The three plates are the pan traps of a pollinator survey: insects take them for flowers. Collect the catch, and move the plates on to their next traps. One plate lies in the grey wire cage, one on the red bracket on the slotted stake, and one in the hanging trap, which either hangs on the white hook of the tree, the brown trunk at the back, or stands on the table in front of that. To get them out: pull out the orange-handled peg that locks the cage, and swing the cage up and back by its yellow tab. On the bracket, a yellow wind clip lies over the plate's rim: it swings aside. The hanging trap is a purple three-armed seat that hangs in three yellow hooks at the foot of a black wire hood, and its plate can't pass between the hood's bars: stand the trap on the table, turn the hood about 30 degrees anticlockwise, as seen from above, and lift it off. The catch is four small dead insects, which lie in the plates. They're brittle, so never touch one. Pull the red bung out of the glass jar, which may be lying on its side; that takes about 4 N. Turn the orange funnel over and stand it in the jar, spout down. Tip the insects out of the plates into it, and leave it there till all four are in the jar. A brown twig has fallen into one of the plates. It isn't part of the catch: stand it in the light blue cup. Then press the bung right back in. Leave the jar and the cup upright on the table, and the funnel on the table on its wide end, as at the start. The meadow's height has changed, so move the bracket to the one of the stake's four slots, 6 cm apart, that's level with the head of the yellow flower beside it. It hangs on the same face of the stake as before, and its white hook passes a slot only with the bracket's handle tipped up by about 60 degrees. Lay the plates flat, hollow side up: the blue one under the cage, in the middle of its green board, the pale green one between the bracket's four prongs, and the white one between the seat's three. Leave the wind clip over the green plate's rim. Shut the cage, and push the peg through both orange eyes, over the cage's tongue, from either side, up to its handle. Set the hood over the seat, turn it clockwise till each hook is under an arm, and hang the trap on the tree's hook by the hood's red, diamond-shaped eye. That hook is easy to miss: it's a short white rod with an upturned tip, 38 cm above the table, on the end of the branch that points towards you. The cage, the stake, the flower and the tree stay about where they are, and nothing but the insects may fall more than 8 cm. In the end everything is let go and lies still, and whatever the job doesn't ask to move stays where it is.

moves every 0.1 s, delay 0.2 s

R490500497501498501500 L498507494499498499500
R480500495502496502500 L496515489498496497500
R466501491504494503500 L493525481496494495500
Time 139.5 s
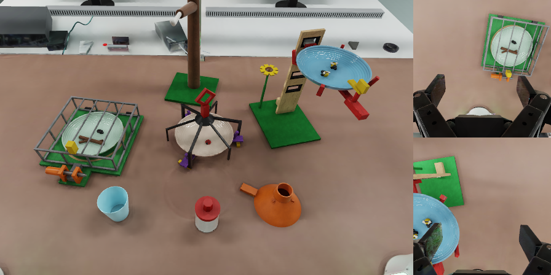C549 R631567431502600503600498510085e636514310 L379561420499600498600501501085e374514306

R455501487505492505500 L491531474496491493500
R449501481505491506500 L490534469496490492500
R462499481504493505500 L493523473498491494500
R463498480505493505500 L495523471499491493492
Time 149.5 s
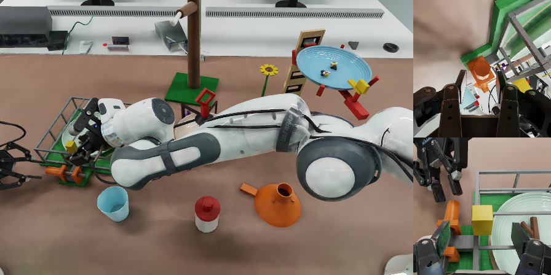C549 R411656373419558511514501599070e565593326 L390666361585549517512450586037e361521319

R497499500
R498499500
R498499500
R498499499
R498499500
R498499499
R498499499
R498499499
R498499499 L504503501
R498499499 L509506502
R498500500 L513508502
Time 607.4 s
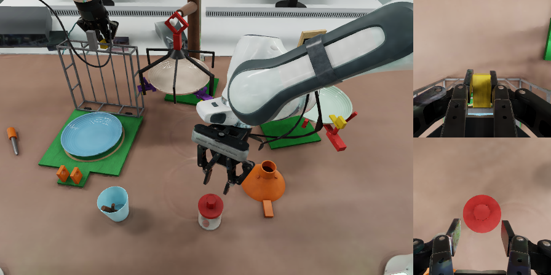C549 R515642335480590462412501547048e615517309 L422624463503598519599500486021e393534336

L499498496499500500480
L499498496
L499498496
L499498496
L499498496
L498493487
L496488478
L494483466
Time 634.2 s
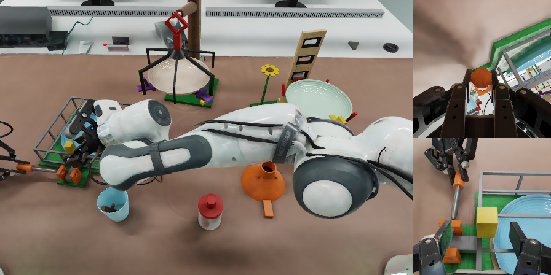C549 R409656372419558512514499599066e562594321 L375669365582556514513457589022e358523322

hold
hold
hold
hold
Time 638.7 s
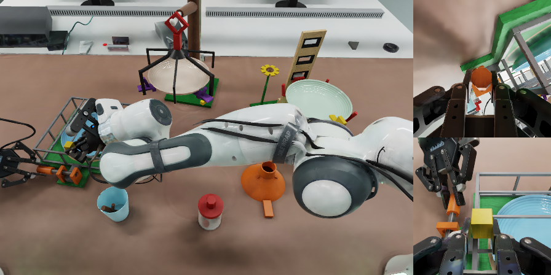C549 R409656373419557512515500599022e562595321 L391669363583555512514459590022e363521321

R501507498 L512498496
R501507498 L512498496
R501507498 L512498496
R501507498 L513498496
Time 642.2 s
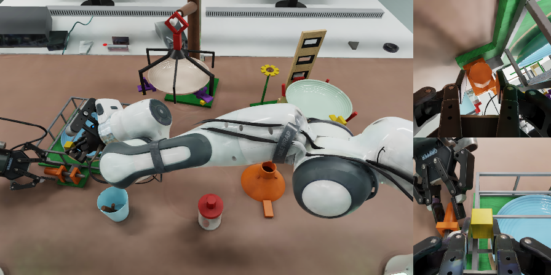C549 R409656373419557512515500599022e562595321 L399669361582555514513458590037e366519318

R501507498 L495501500
R501507498 L496501500
R501507498 L496501500
R501507498 L496501500
R501507498 L496501500
R501507498 L496501500
R501507498 L496501500
R501507498 L496501500
R501507498 L497502500
R501507498 L498502499
R501507498 L499502499
R501507498 L499502499
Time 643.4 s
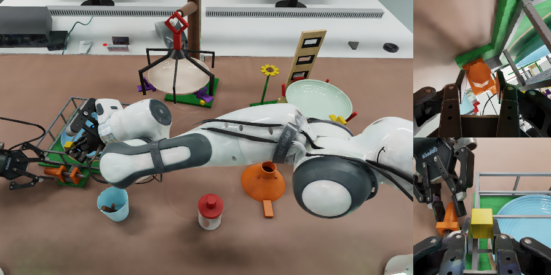C549 R409656373419557512515500599022e562595321 L398668362582555515512457590037e366519318

R501507498 L499502499
R501507498 L499502499
R501507498 L499502499
R501507498 L499502500
R501507498 L499502501
R501507498 L500502501
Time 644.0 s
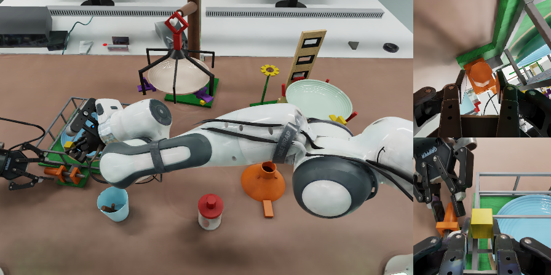C549 R409656373419557512515500599022e562595321 L398668361582555515513457590037e366519318

R501507498 L500502500
R501507498500500500530 L500503500
R501507498500500500530 L500503500
R501507498500500500530 L500503500
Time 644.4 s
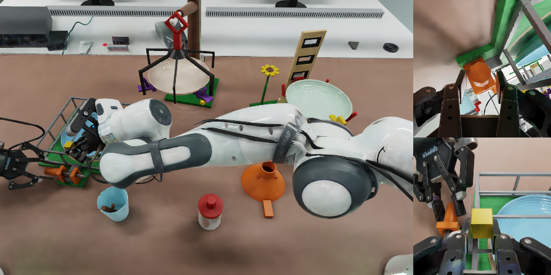C549 R409656373419557512515500599022e562595321 L397668362582555514513457589037e366519318

R500506498500500500521 L500503500
R500502499500500500509 L500503500
R499498499 L500502500
R498496500
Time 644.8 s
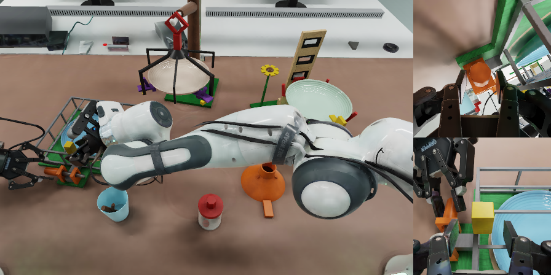C549 R410658373420558512514500599052e562596321 L397668362582555514513457589037e366519318

R498496500
R498496500
R498496500
R498496500
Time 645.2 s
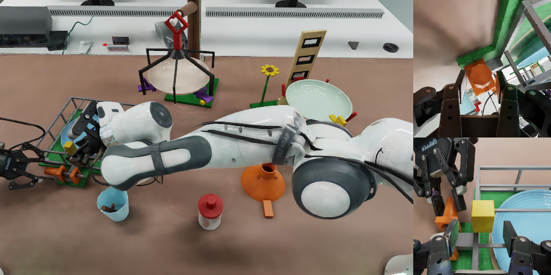C549 R410659373420558512514500599052e562596321 L397669362582555514513458590037e365520319

R498496500
R499497500
R499498500
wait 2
R506492500 L495497499
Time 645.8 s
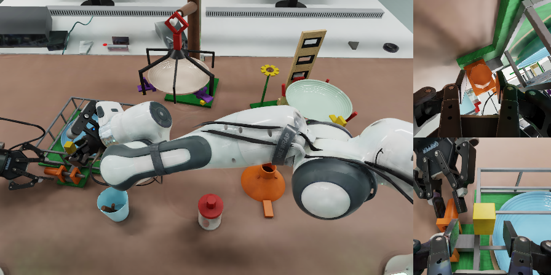C549 R409658372419558512514500599052e562595321 L397669362582555514513458590037e365520319

R511486499 L490493498
R521475497 L483488498
R530467494 L479484498
R529471492 L483484500
R532467490498498497500 L485478501502498500500
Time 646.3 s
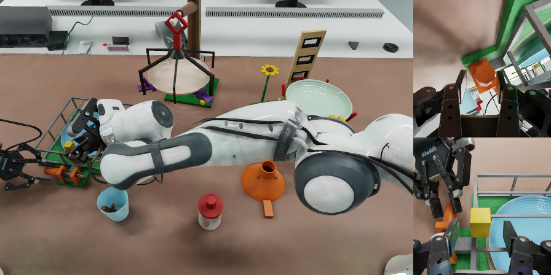C549 R410655373418556514516499599052e563593322 L395669361582555512514459590037e365520318

R533466489498498497500 L486474501502498500500
R532468489499498498500 L487472501503498501500
R529474489499498498500 L487468501503498501500
R526481489 L489467500503498500500
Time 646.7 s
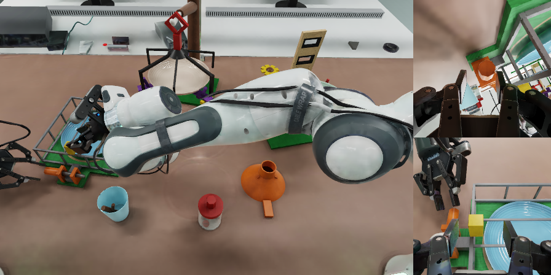C549 R415644374418556513516499599052e567576327 L389666360582555512514460591037e363518315

R522487490 L492467499503498500500
R518491490 L494470498503498500500
R516493491 L497474497
R513494492 L500479496
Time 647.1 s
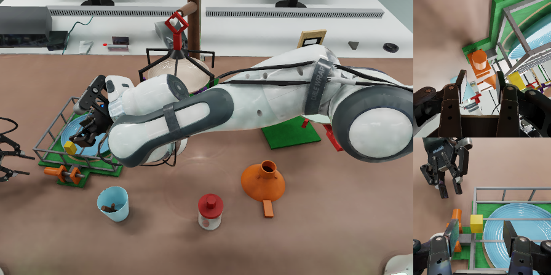C549 R420637374418557512515499599052e571567329 L384659361582556512514460590037e362516308

R512496493 L501482496
R511497494 L501483496
R510497494 L501483497
R510497494 L500482497
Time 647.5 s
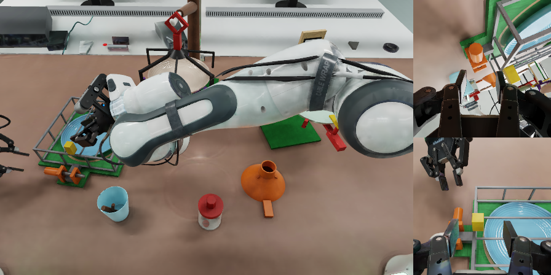C549 R421636373419557512515499599052e572565329 L382655360582556512514459590037e362514303

R509497494 L500482497
R509496494 L501484498
R509496495 L502486498
R509496495 L504488497
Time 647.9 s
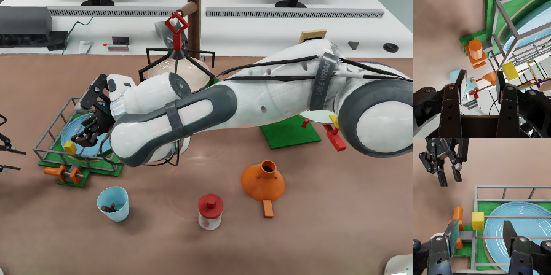C549 R421636373419557512515499599052e572565329 L381653360582556512514460590037e362514301

R509497495 L504490497
R509497494 L504490497
R509497494 L504490497
R509497494 L504490497
R509496494 L504490497
R509496495 L504490497
R508498495 L504491498
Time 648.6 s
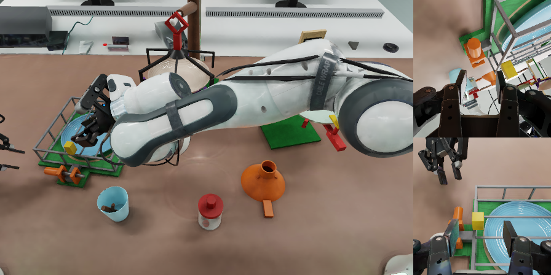C549 R421636373419557512515499599052e572565329 L381652360582556513514459590037e363513300

R508500495 L502492499
R507501494 L500495500
R507502494 L499498501
R507502494 L499500502
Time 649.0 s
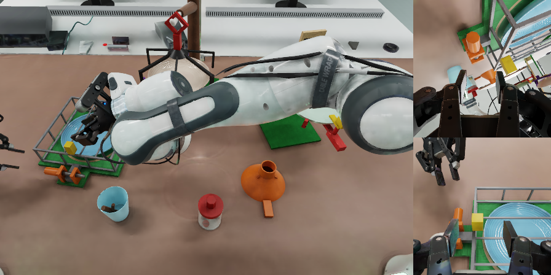C549 R422635373419557512515499599052e572564329 L382650359582555514513458590037e363513297

R507501495 L498501502
R506501495 L498502502
R506501495 L498502502
R506501495 L498502502
R506501495 L498502502
R506501495 L498502502
R506501495 L498502502
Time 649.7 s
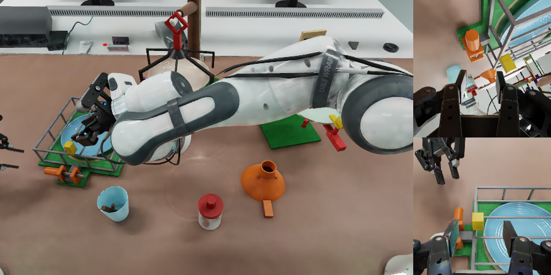C549 R422635373419557512515499599052e573564329 L382650359583555514512458590037e363512295

R505500497 L498502502
R503500498 L498502502
L499501502
hold
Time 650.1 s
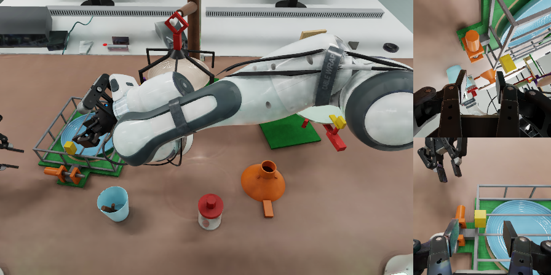C549 R423635372419557512514500599052e573562329 L382650359582555515512458590037e363512295

hold
hold
hold
hold
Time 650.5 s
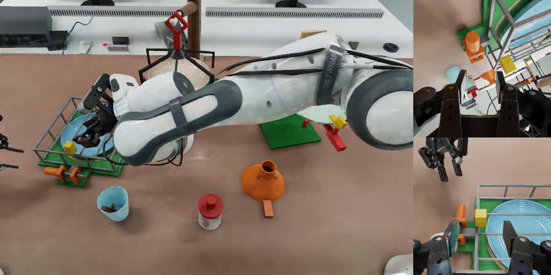C549 R423636372419557512514500599052e574562329 L382650359582555515512458590037e363512295

hold
hold
hold
hold
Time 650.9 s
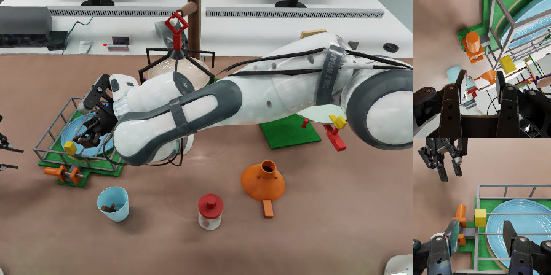C549 R423636372419557512514500599052e574562329 L382650359582555515512458590037e363512295

hold
hold
hold
hold
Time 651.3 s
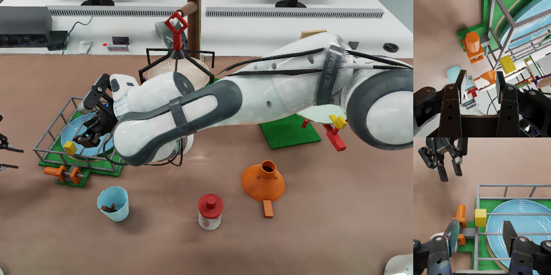C549 R423636372419557512514500599052e574562329 L382650359582555515512458590037e363512295

hold
hold
hold
hold
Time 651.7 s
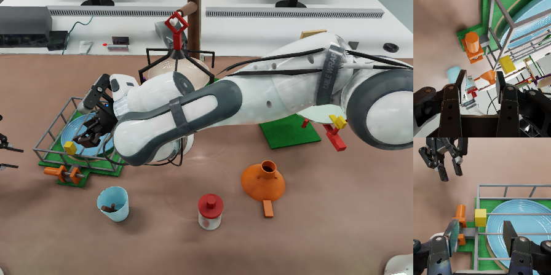C549 R423636372419557512514500599052e574562329 L382650360582555515512458590037e363512295

done
